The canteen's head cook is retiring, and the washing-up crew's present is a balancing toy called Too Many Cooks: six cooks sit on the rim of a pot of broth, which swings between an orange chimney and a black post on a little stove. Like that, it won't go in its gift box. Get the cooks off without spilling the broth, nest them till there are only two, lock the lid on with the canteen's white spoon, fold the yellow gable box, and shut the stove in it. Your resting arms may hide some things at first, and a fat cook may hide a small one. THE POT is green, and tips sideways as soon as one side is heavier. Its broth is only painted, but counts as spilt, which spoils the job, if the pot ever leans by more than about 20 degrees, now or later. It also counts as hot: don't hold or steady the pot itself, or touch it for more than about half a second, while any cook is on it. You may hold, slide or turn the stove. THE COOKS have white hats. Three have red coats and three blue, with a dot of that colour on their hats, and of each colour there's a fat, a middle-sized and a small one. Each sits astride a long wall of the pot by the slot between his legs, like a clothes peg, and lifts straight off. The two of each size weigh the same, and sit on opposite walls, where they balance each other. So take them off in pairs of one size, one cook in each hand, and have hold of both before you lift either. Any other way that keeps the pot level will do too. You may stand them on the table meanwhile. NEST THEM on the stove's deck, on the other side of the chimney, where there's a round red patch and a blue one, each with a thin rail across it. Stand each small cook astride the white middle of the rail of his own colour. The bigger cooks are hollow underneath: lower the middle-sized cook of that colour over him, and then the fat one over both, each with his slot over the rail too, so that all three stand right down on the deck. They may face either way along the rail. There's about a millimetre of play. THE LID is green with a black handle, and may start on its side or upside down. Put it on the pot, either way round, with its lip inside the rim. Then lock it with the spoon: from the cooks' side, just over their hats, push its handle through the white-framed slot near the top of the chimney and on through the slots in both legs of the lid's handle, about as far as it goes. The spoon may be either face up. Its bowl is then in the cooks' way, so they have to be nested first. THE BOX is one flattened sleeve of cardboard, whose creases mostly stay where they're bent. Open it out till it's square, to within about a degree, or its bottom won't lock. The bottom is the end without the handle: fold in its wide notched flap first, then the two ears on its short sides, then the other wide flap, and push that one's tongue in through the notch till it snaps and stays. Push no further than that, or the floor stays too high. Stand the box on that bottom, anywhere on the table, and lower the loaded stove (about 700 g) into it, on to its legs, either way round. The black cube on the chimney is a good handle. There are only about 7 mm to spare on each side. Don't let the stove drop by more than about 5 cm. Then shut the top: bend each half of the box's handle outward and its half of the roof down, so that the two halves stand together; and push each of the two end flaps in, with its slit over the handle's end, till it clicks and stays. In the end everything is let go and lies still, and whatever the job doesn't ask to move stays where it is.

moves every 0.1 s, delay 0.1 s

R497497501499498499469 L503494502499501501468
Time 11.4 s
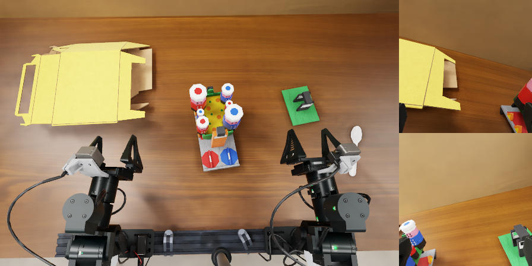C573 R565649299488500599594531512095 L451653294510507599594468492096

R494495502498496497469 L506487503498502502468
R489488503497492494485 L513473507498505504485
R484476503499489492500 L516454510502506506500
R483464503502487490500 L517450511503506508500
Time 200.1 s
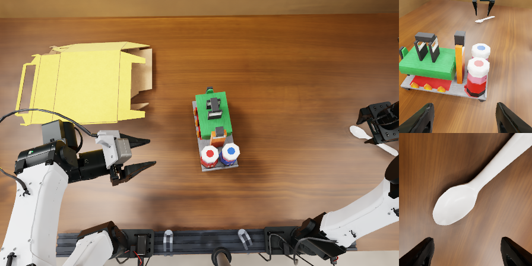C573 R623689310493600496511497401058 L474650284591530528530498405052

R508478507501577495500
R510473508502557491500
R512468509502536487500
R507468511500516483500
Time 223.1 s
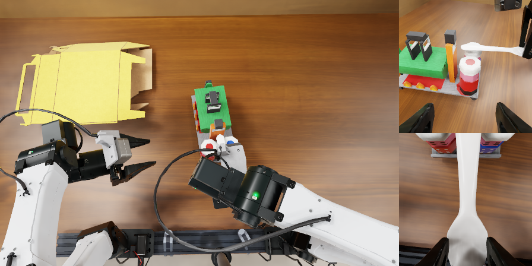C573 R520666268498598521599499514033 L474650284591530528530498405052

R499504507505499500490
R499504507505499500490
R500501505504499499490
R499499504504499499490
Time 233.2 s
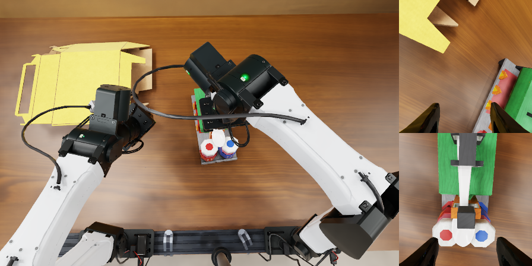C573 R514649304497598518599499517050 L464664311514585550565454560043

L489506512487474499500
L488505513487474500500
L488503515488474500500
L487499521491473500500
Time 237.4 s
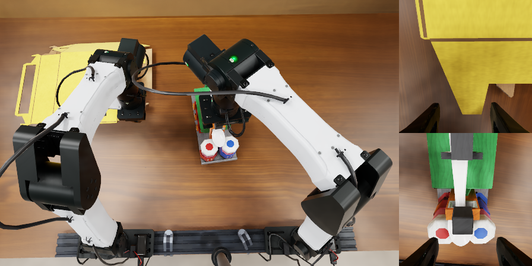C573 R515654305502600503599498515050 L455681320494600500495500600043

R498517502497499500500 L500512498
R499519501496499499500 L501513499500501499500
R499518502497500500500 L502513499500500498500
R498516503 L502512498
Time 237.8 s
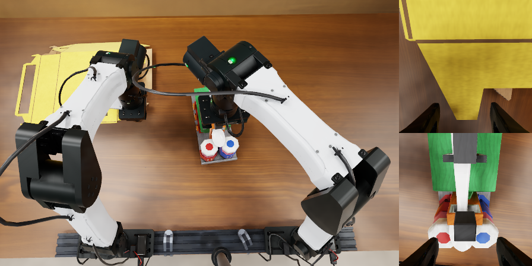C573 R514656305501600503599499516050 L455682321494600501495499600043

R500514501497500499500 L502510496
R500511501 L502509495
R500511501497500499500 L502507495
R500511501 L502507495
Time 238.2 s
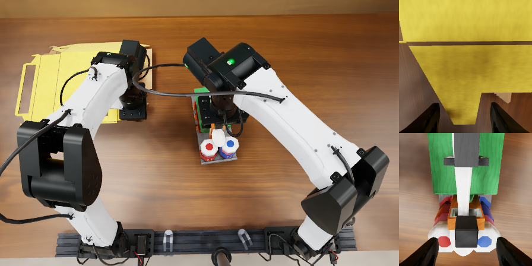C573 R514657305501600503599499515050 L455683321494600501495499600043

R500511501 L502507495
R500511501 L502505496
R499509500 L502503498
R499506500 L502501499
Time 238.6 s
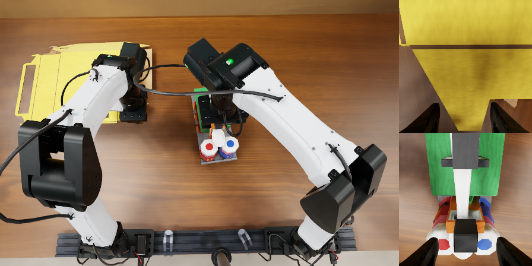C573 R514658306501600502599499515050 L455685320494600500495500600043

R499502500
hold
hold
hold
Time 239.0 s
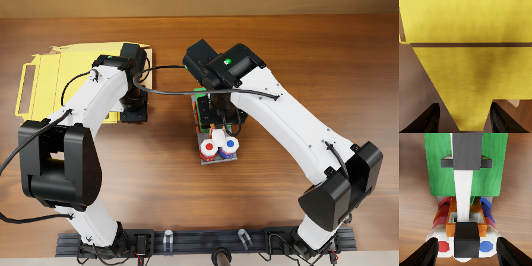C573 R514659306501600501599499515050 L455685320495600500495500600043

R500502500
R500503500
R500504499
R500504499
R500504498
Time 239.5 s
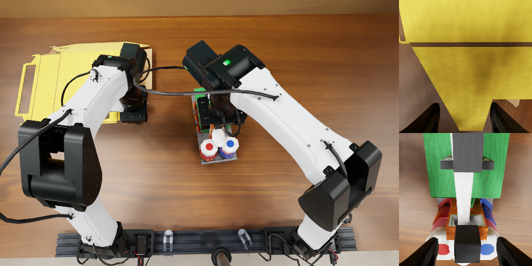C573 R514661306501600501599499515050 L455685320496600500495500600043

R500504498
R501502498
hold
R500498499
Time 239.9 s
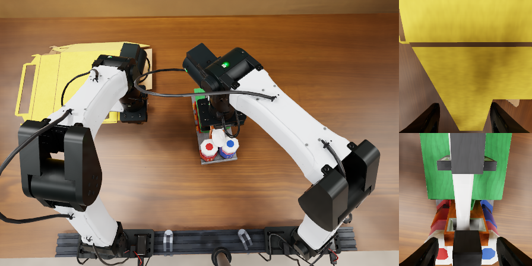C573 R514662305502600500599498515050 L455685320496600500495500600043

R500497499
R500497499
R500497499
R499497500
R499497500
R499497500501500501460 L500500501500500500471
R500497500501500501460 L500500501500500500471
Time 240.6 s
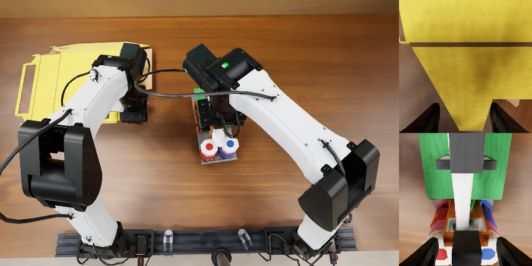C573 R514663305502600500599498515029 L455685320496600500495500600027

R500497499501500501480 L500500500500500500486
R500497499501500501490 L500500500500500500488
R500497499501500501490 L500500500500500500488
R500497499500500500490 L500500500500500500488
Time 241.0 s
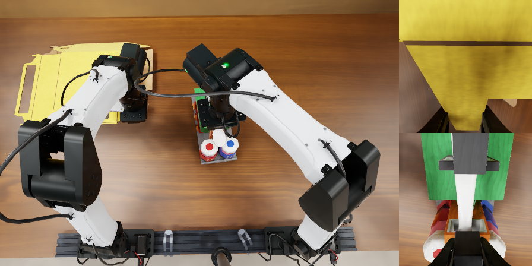C573 R514663305501600500599499515020 L456685320496600500495500600026

R502494497
R504491495
R506486493
R508482491
R510477488 L502497498501502500490
R510472489 L504495496502504500490
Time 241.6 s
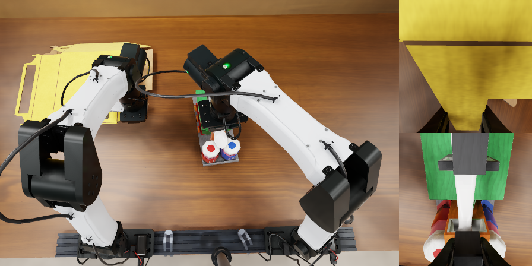C573 R516662303503600498599497516020 L456685320496600500495500600026

R512471494504505502490 L506494488502508499490
R514472499505509503490 L508492482502512499490
R520475507505516503490 L509490474502517499490
R527479513505522502490 L511489469502521499490
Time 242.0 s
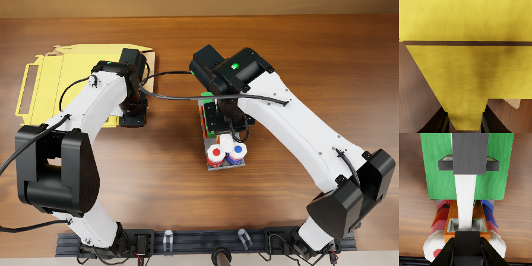C573 R519657301503600498599497510020 L456686315496600499502501600026

R532482516504526501490 L510489467502524499490
R533483518505527501490 L509489468503525499490
R534483517505528500490 L508490471503526498490
R535483516506528500490 L507491472503526498490
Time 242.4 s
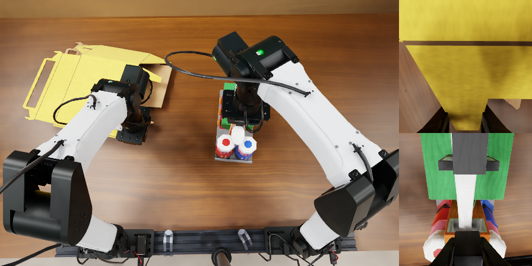C573 R529657307503600497599497484020 L458684303497600500525501597026

R536483515506529499490 L505492476503526498490
R537483513506529499490 L505493477503527498490
R538485511505529499490 L504494480503527498490
R538485510505529499490 L505495482503527498490
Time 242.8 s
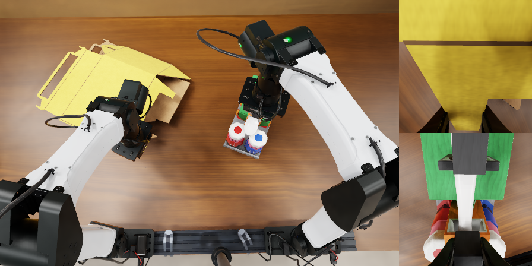C573 R539656311503600497591496460020 L458684295498600500544501590026

R538486508505529499490 L504495485503527498490
R538486507505529498490 L503495488503527498490
R538486506505529498490 L503495491503528498490
R538486505505529498490 L503495492503528499490
